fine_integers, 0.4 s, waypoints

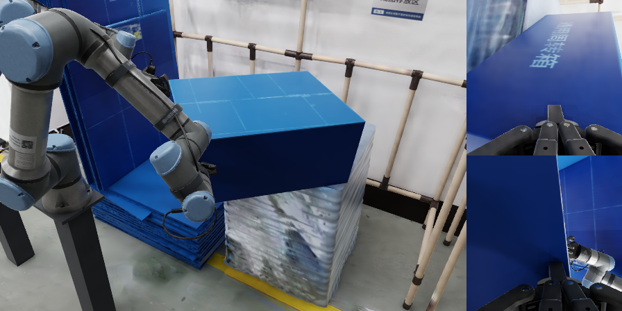R 236 -649 807, 71 66 -24, -68 73 0, 0. L 588 -265 810, 42 -84 -34, 14 -30 94, 0. Camera -507 -1305 1463, 70 48 -54, 57 -82 1
23635,-64878,80719,-6775,17203,5240,0,58846,-26471,80962,18775,4346,3152,0

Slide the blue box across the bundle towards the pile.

23239,-65461,80311,-6886,17175,5373,7,59104,-26095,80590,18780,4350,3033,0
